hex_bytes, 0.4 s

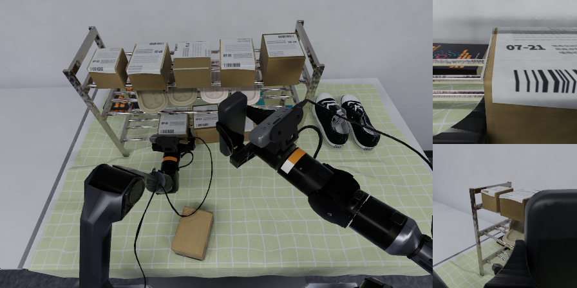R 24 343 305, -68 0 73, 73 1 68, 62. L -173 669 531, 0 10 100, 100 1 0, 99. Camera 749, -3 82 58, 100 3 0

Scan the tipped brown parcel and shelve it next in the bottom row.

800800800800800800CA07E58087FC7F47F7803002
